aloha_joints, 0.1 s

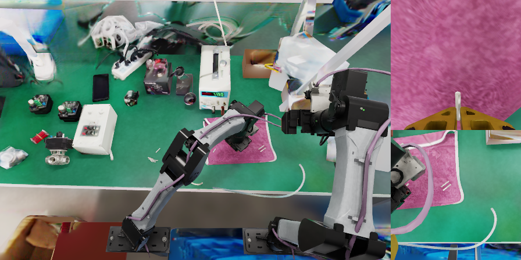R joints -13 78 98 -84 -6 -11, 277 -275 308, 46 0 -89, -1 -100 -1, 94. L joints -45 138 121 -68 -1 2, 341 -114 41, 6 -4 -100, -74 -68 -1, 2. Camera -86 35 887, 51 1 -86, 1 -100 0
[-0.791, 2.415, 2.105, -1.192, -0.011, 0.037, 0.02, -0.226, 1.359, 1.712, -1.460, -0.111, -0.196, 1.00]

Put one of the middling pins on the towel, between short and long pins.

[-0.802, 2.473, 2.137, -1.186, -0.002, 0.024, 0.00, -0.226, 1.359, 1.712, -1.460, -0.111, -0.196, 1.00]
